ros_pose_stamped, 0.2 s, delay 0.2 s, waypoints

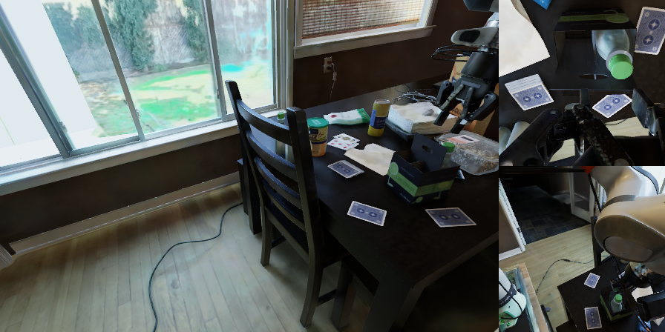R 398 -273 210, 9 25 -96, -94 33 -1, 47. Camera 109 399 485, 77 -34 -54, -44 -89 -7
pose: {position: {x: 0.3981, y: -0.2728, z: 0.2095}, orientation: {x: -0.574, y: 0.808, z: 0.076, w: 0.112}}
gripper: {position: 0.0466}

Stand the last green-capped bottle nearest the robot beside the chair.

pose: {position: {x: 0.3800, y: -0.2754, z: 0.2083}, orientation: {x: -0.579, y: 0.805, z: 0.075, w: 0.108}}
gripper: {position: 0.0456}
